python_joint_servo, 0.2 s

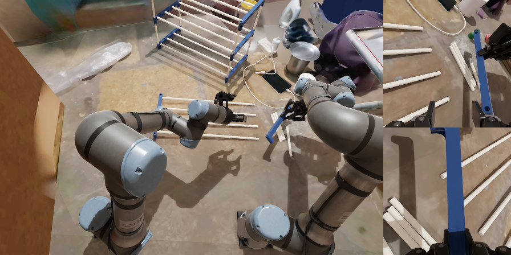R joints -111 -120 -90 -81 124 -175, 532 -493 103, -7 64 -77, 56 66 50, 20. L joints -120 -111 -115 -1 64 -26, 449 -245 181, 32 -69 -65, -37 -72 58, 47. Camera -118 -30 1004, 53 2 -85, 5 -100 1
right.servo_j([-1.944, -2.090, -1.572, -1.419, 2.171, -3.063])
right.gripper.move(0.020)
left.servo_j([-2.100, -1.942, -2.003, -0.010, 1.122, -0.449])
left.gripper.move(0.047)

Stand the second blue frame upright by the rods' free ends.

right.servo_j([-1.857, -2.230, -1.341, -1.718, 2.182, -3.575])
right.gripper.move(0.000)
left.servo_j([-2.286, -2.098, -1.850, 0.131, 1.399, -0.948])
